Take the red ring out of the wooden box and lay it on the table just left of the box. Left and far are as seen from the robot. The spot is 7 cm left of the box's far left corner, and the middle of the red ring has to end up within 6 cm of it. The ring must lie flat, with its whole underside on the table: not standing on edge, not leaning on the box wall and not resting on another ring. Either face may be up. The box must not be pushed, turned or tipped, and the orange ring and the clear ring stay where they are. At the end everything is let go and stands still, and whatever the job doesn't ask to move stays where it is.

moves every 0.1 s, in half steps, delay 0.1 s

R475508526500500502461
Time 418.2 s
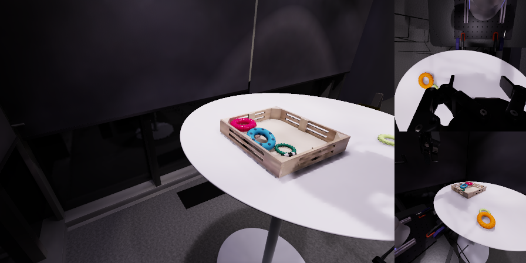C528 R631527320515599497413512452087e674457216

R449516555503500503461
R412528592503500505464
R382534619503502505474
R363538638502502508484
R355540648502504508493
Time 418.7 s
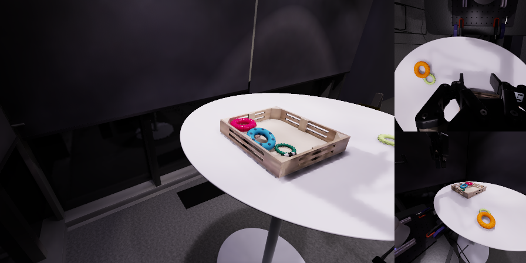C528 R619531334511599503414511451049e669451227

R352542653502504510500
R352542653503504512500
R350540651503504514500
R350540651506504515500
R350540651506504515500
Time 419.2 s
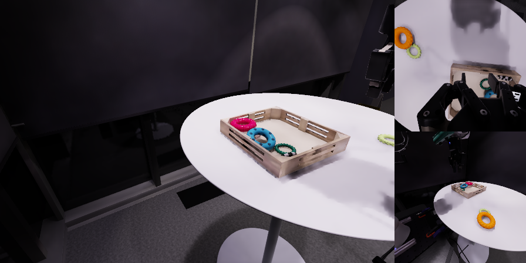C528 R595539360504600508413507451049e654443255

R352542651506504515500
R352544651505504513500
R352548653505504513500
R352554653507504511500
R353560655507502511500
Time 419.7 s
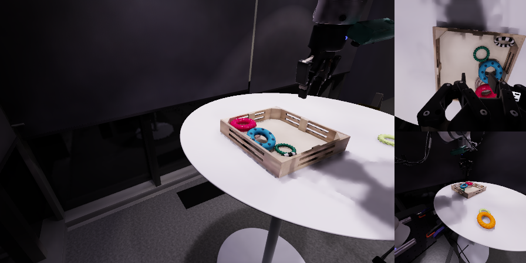C528 R571547384495599512412502452049e640448281

R364568648506502507500
R372576640503502505500
R402572611
R429566584
R457540555
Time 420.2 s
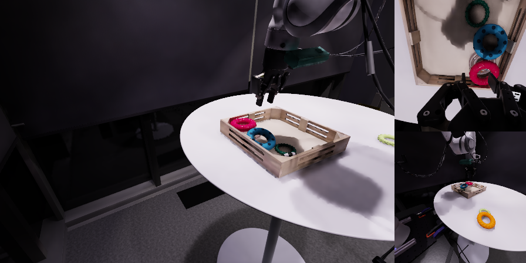C528 R551563405492599513413499451049e627462302

R474514537
R483494524
R489486517
R492488512
R494492510
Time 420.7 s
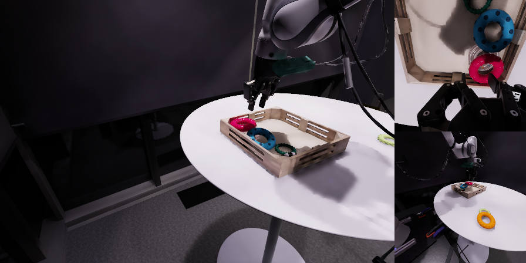C528 R549564408491599513413499452049e624466307

R495494507
R497498505
hold
hold
hold
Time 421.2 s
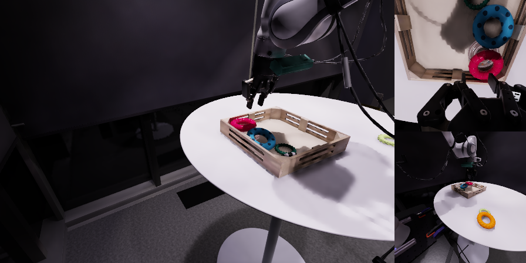C528 R548564409491599515412499452049e624467307

hold
hold
hold
hold
hold
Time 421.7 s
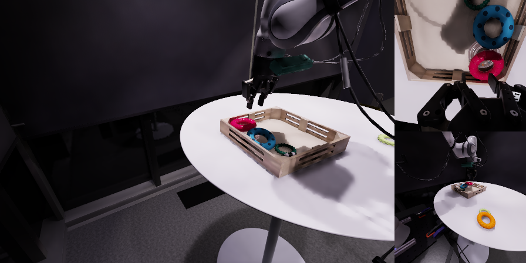C528 R548564409492599514412499452049e623468308

R492526508499500496500
R482552519499500494500
R478572521499500494500
R480586521499500494500
R487576515
R492560512
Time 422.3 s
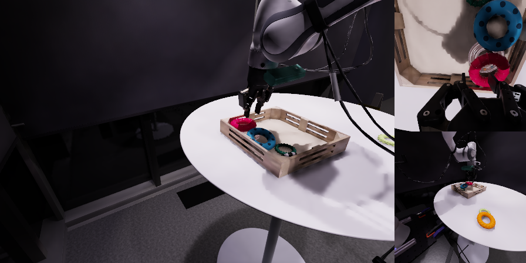C528 R547575409496599512412502452049e620472311

R496538509
R499524504
R498512502
R500510500
R500506498
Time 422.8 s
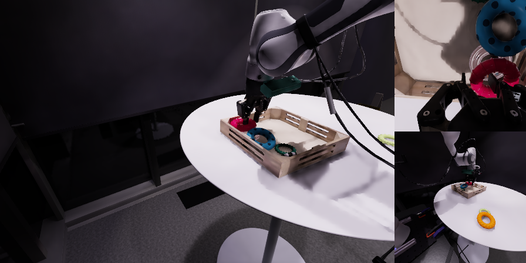C528 R546580410497599511412503452049e619476313

R502506498
R502506498
R502504500
R502504500
R502504500
R503504497
R503500495
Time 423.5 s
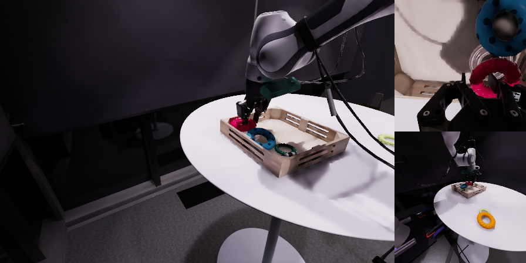C528 R546582410496599513412502452049e619476313

R503496495
R503492495
R503492497
R503494497
R502496498
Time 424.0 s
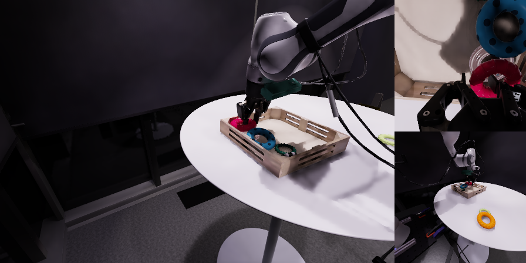C528 R547581410495599513412502452049e619475312

hold
hold
hold
hold
R500502500500500500460
R500502500500500500460
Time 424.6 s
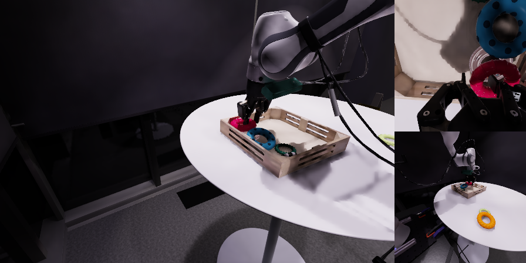C528 R547581409496599513412502452046e619475312

R502500500500500500460
R502500498500500500464
R503498495498500498471
R505498495498500498472
R506492492498500498472
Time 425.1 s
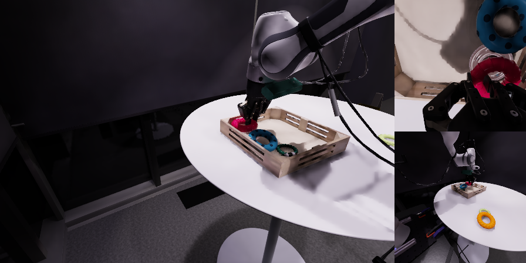C528 R547581409496599513412503452029e619475312

R508486490495500497490
R509474488495500497490
R509464488495500497490
R509446486495500497490
R509432486495500497490
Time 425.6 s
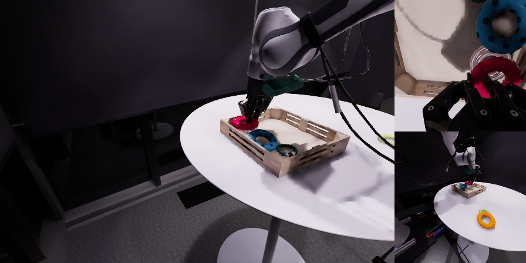C528 R548576409497599513412503453029e620472310

R501432487
R495436489496500501490
R486452493498500502490
R481468496501500504490
R483484498
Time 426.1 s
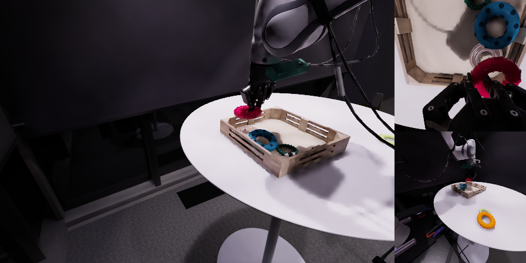C528 R548567408497599514412504453029e621469308

R487494497
R492496500
R494498499
R494498501
R494498501
R494498501
R494498501
R494498499
R494498499
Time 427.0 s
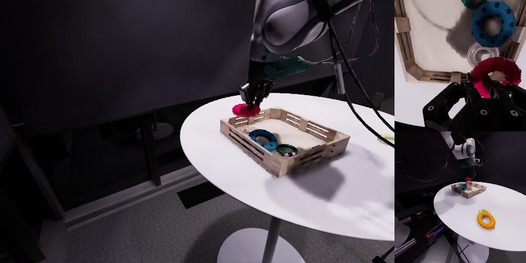C528 R547566407496599514412504453029e621469307

R496500499
hold
hold
R500504502
R501504504
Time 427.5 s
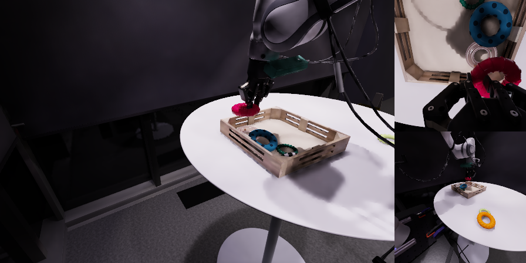C528 R546565407496599513412503453029e621469307

R501504504
R498502502
R498502502
hold
hold
hold
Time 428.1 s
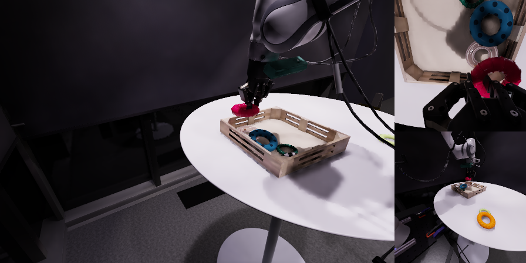C528 R546566408496599513412503453029e620470308

hold
R467500489502508502490
R432500479505516503490
R392500465509534504490
R365502457513548505490
R353504458517554504490
R354506464519556504490
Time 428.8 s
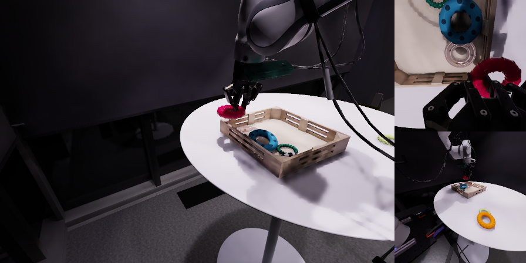C528 R525566399494598518404499473029e612474306

R371534476517546502490
R389560489515534501490
R430584506512522497490
R465598518510514498490
R487584525510510498490
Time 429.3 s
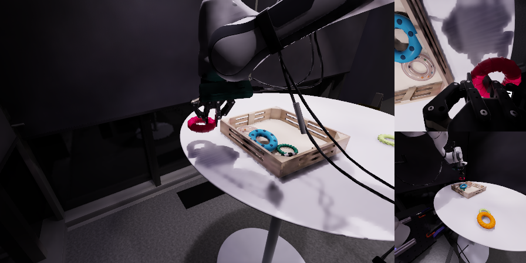C528 R508578393497598521401500488029e601484304

R496564528510508500490
R495538524510506500490
R494522518510504500490
R491508514508504500490
R492500512509504502490
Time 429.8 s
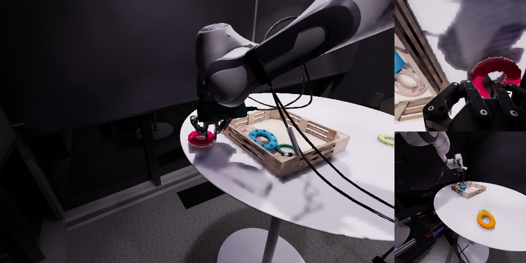C528 R509587394498598521401500489029e599490306

R492498512509504502490
R494496512509504502490
R494496510508504500490
R494498510508504500490
R496498509508502500490
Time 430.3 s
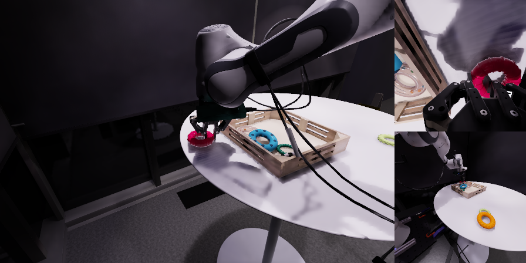C528 R508586395498597523401500490029e598490306

R497500505506502501490
hold
hold
hold
R504500499
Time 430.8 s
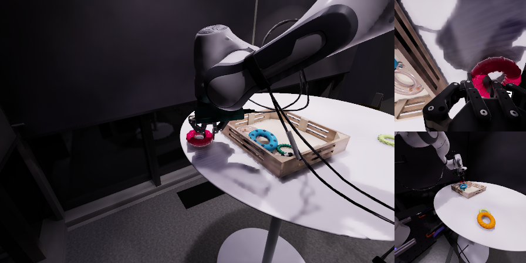C528 R507586396498597526400500491029e598491305

R504500499
R503500497
R503500497
R503500497
hold
hold
R502498498
R502496498
R502496498
R502496498
R502496498
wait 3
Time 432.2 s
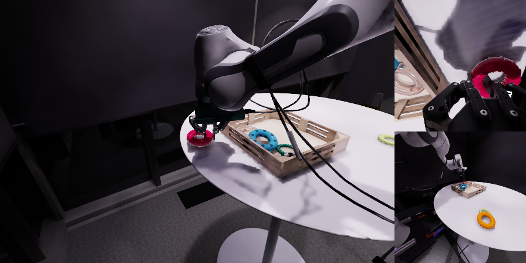C528 R508586396498597526400500491029e598490305

hold
hold
hold
R500500500500500500521
R500500500500500500521
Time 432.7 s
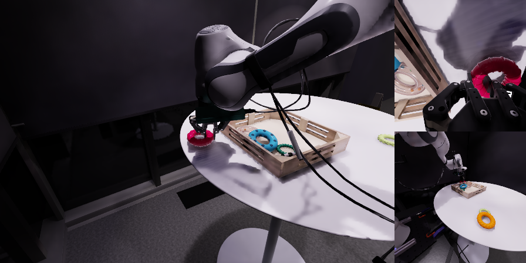C528 R508586396498597526400500491032e598490305

R500500500500500500521
R500500500500500500513
R500480498
R499458494
R501416487
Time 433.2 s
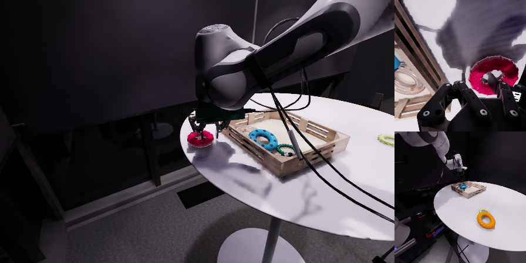C528 R507585396497597526400500491050e598488305

R504382481
R508372473
R510374471
R509418475497498495500
R508462480495496495500
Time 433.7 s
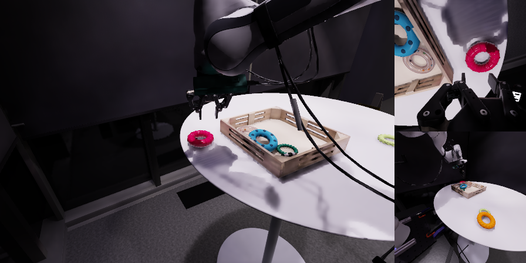C528 R507562395496596527400499492050e601481302

R505498487495496495500
R504514491495496495500
R503514493497496497500
R501510494
R497506497
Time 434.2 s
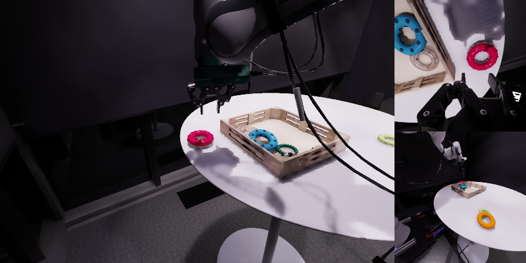C528 R508561393498596526400500491050e602479301

R497502497
R496502499
R496500501
hold
R497500503
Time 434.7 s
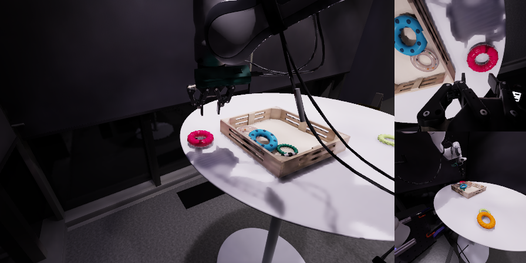C528 R508562392498597526400500490050e602479301

R497500503
R497500505
R497500505
R499500504
R499500504
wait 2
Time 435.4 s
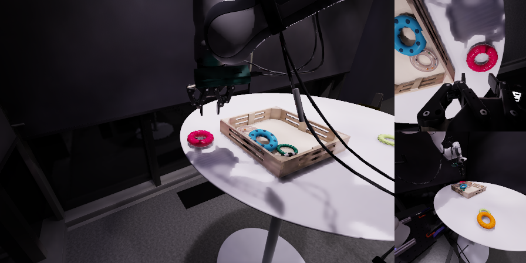C528 R508562393498597526400500490050e602479301

hold
hold
hold
hold
hold
